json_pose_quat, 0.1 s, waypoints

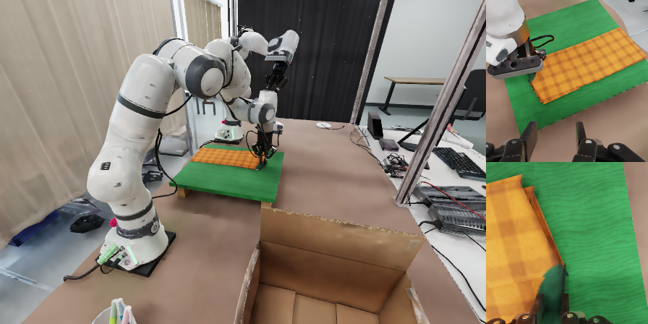R 317 15 123, -1 -2 -100, 98 -20 -1, 21. L 303 289 421, -23 -52 -82, -92 40 0, 42. Camera 456 -922 649, -22 84 -49, 97 25 0
{"right": {"position": [0.317, 0.015, 0.123], "rotation": [0.006, 0.776, 0.631, -0.013], "gripper": 0.021}, "left": {"position": [0.303, 0.289, 0.421], "rotation": [0.250, 0.522, -0.799, 0.165], "gripper": 0.042}}

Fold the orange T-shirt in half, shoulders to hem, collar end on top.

{"right": {"position": [0.326, 0.025, 0.116], "rotation": [0.000, 0.770, 0.638, -0.001], "gripper": 0.001}, "left": {"position": [0.303, 0.288, 0.420], "rotation": [0.249, 0.523, -0.799, 0.164], "gripper": 0.041}}
